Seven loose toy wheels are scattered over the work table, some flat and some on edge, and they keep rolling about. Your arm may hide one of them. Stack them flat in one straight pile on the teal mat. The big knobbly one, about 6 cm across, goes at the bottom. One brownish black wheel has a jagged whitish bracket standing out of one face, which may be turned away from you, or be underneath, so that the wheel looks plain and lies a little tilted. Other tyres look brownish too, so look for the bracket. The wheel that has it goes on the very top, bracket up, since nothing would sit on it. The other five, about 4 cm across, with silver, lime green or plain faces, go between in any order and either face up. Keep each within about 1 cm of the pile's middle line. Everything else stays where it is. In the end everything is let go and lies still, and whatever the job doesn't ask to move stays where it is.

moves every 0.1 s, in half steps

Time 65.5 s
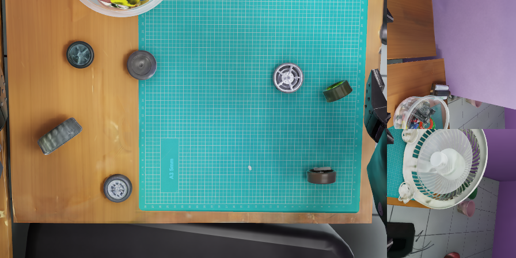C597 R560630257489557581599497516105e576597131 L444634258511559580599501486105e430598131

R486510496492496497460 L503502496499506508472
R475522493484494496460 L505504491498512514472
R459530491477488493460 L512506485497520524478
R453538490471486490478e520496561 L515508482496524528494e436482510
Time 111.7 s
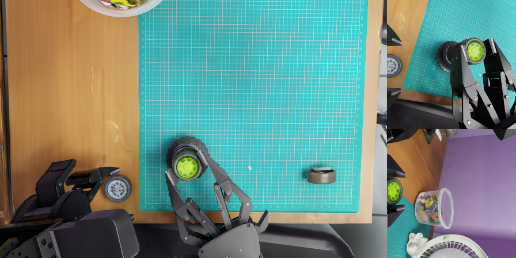C597 R501655224451514586587500549035e583595149 L482669211548586513525501403056e396576163

R500516498
R500518498
R502514498
R502508498500500500515
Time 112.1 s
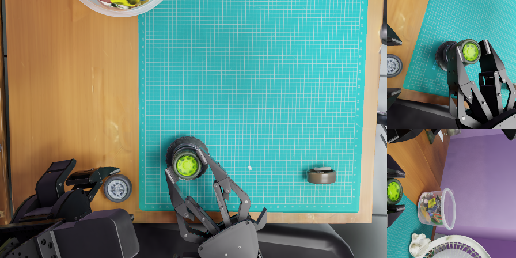C597 R501657224451514586587500550035e580595149 L482669211548586513525501403056e396576163

R502502498500500500515
R500502498500500500512
hold
hold
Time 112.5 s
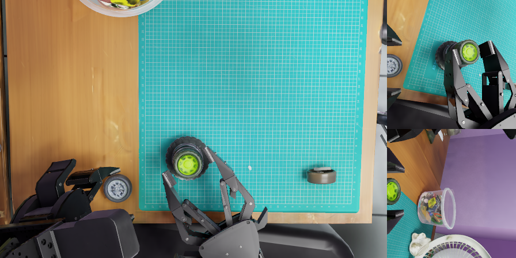C597 R502658224451513586587500550048e580595149 L482669211548586513525501403056e396576163

hold
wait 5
R505480491500500500508 L498512500
R511460481500500500508 L498524502
R525470481484502498506 L498528500
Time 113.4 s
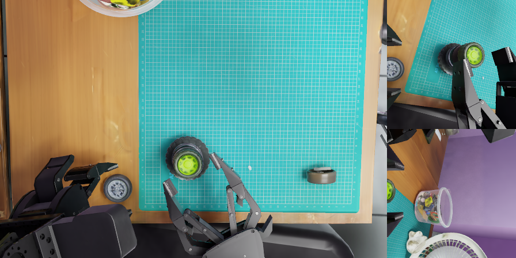C597 R503654223452516586587500549054e586593149 L481671212548586514525501403056e397577163

R532488486467504494500 L503526494
R538494491461504493500 L503520494
R535492495462502495500 L503516494
R537496497464502495500 L505510495
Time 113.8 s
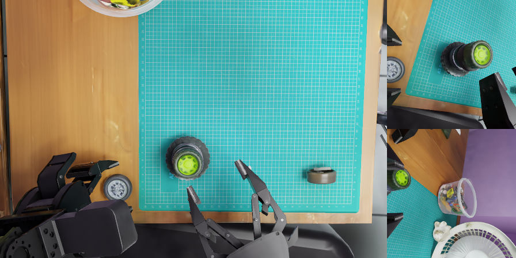C597 R511655220456542580589509544055e601586149 L481675212548587514525501403056e398578163

R538496499465504493500 L505508495
R540496501465504493500 L505504495498500500469
R540494503465504493500e539464509 L503502494498500500469
R540496503465504493500e533468510 L504502497500500500478
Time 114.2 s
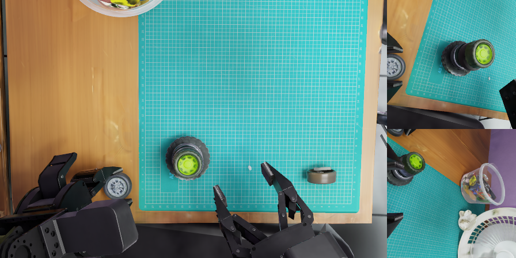C597 R519657219461564566591516538055e609578152 L481675212548587513525501403037e398578163

R540496505464506495500 L504502497500500500489
R542500504463506493500 L503502496498500500489
R543498508465504491500 L501502496498500500489
R541498509465504491500
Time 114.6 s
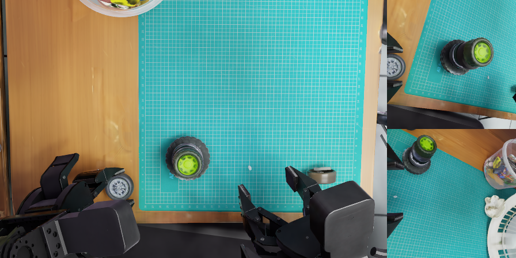C597 R527658217467582546593521529055e613573156 L482675211548586513525501403037e399578163

R543500510465504491500
R543502510465506493500
R547504512465506491500
R547506512465506491500
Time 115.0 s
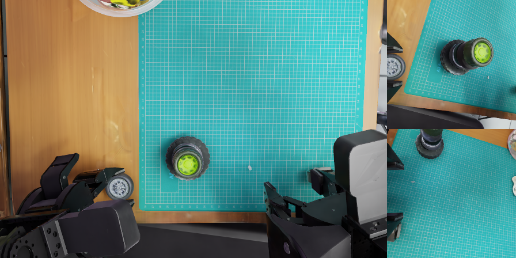C597 R534660216472593525595523521055e614570162 L482675211548586513525501403037e399578163

R543506512465504491500
R537508509469504492500
R531506512474504495500e480504530
R525506507478504495500
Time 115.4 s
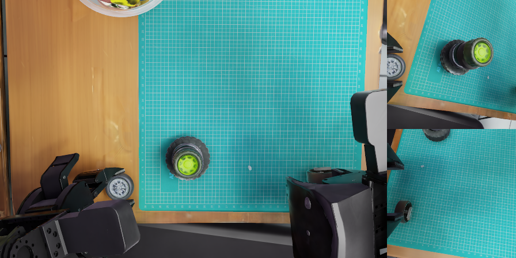C597 R542662216477597502597523512055e610570169 L482675211548586513525500403037e399578163

R515502508488504496500
R511502506490502499500
R512504502486502498500
R516506504486502496500
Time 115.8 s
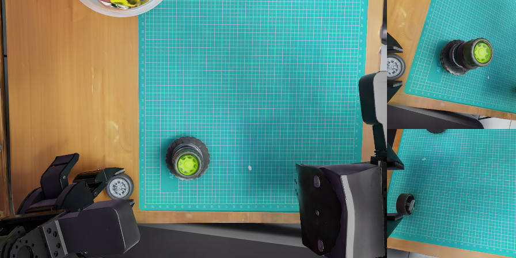C597 R544663217479597493597522508055e608570173 L482675211549586513525500403037e399578163

R514508502486502496500
R514508500486502496500
R512506502490500497500
R506502503
